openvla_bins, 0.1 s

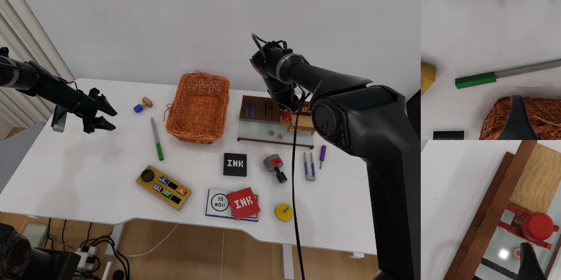R 234 -112 693, 46 32 82, 37 77 -51, 36. L -308 -59 698, 43 38 82, -13 -87 47, 49. Camera 681, 0 -56 -83

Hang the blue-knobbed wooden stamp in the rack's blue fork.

128 128 128 128 128 128 94 128 119 149 127 120 105 123
